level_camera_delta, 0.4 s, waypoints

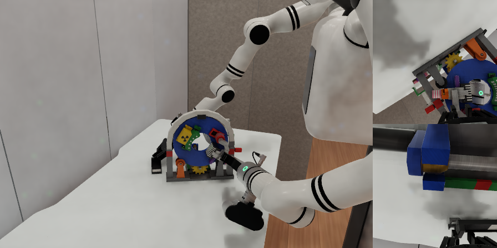R -108 488 918, -71 70 -6, 13 5 -99, 21. L 122 394 739, -19 21 96, -86 -51 -6, 20. Camera 515, 0 37 93, 100 0 0

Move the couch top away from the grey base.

R496505503500501500479 L500500500500500500499
